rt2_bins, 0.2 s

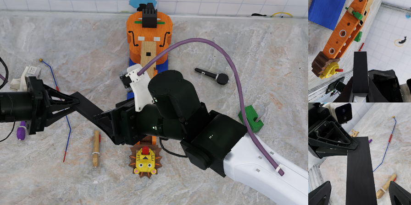R 289 85 242, 33 81 -48, 65 -56 -50, 67. L 319 164 224, 30 -85 -44, 40 -31 86, 12. Camera 1 8 841, 47 -2 -88, 1 -100 2

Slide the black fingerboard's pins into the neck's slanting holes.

0 128 129 127 128 128 128 68 128 128 128 127 129 128 255
